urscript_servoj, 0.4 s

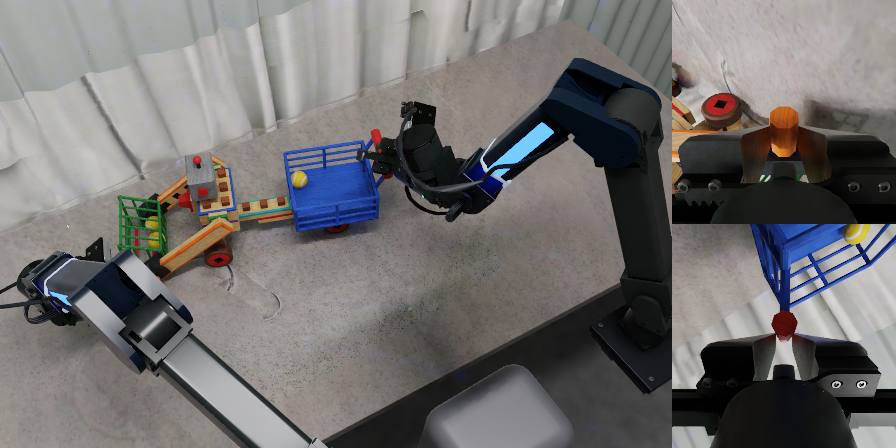R joints 26 117 51 38 29 44, 473 -112 176, 89 -8 -44, 30 84 46, 17. L joints 23 161 124 -53 47 31, 502 334 38, 25 -67 -70, 23 74 -63, 22. Camera -169 354 1037, 51 -29 -81, -51 -86 -1
servoj([0.4623, 2.0479, 0.8948, 0.6566, 0.4996, 0.7760]) # right
rq_move(204) # right
servoj([0.4097, 2.8140, 2.1714, -0.9248, 0.8207, 0.5494]) # left
rq_move(189) # left

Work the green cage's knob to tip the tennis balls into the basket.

servoj([0.4536, 2.0473, 0.8879, 0.6638, 0.4783, 0.7777]) # right
rq_move(255) # right
servoj([0.4519, 2.7762, 2.3627, -1.1722, 0.8491, 0.6001]) # left
rq_move(255) # left
